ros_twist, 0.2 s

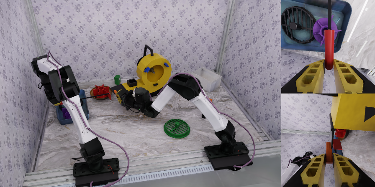R 402 169 116, 77 64 -5, 2 -11 -99, 14. L 369 494 125, 0 -12 -99, -95 -30 4, 18. Camera -735 226 941, 80 -13 -58, -16 -99 0

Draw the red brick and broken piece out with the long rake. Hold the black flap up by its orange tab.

right_twist: {linear: {x: 0.002, y: -0.003, z: 0.020}, angular: {x: 0.33, y: 0.11, z: 0.00}}
right_gripper: {position: 0.000}
left_twist: {linear: {x: 0.019, y: -0.064, z: -0.021}, angular: {x: -0.06, y: -0.02, z: -0.02}}
left_gripper: {position: 0.000}
